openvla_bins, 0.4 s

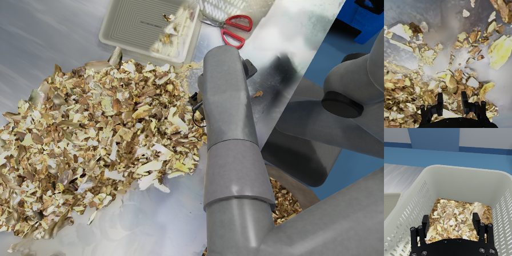R 217 -657 513, -92 -23 30, 26 -96 7, 71. L 23 -44 712, -13 19 97, 66 75 -6, 30. Camera 768, 1 -8 -100

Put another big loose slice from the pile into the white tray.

128 128 128 128 128 128 255 128 129 138 128 127 124 110
